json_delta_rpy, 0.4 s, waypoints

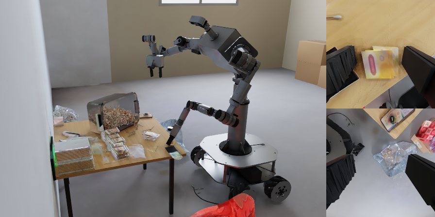R 247 -479 331, -8 1 -100, 64 -77 -6, 72. L 338 78 20, 34 -25 -91, -59 -81 0, 68. Camera 988 1742 901, -32 -88 -34, -94 34 0

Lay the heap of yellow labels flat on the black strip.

{"right": {"position": {"x": 0.0, "y": 0.1, "z": 0.0}, "rotation": {"roll": -0.1, "pitch": -0.1, "yaw": -0.1}, "grip": 0.99}, "left": {"position": {"x": -0.7, "y": 0.0, "z": -3.8}, "rotation": {"roll": 0.1, "pitch": 0.0, "yaw": -0.2}, "grip": 0.92}}
